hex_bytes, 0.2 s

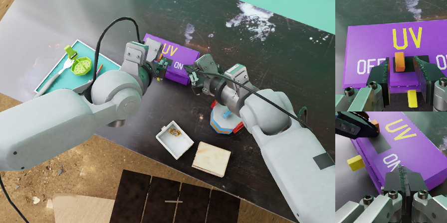R 50 793 369, -49 61 62, 79 0 62, 4. L -23 788 394, 25 75 62, 93 0 -37, 25. Camera 863, 0 96 29, 100 0 0

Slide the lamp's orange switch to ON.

7BC8008108077CC80FF9E7EB7F9810800800800BE8
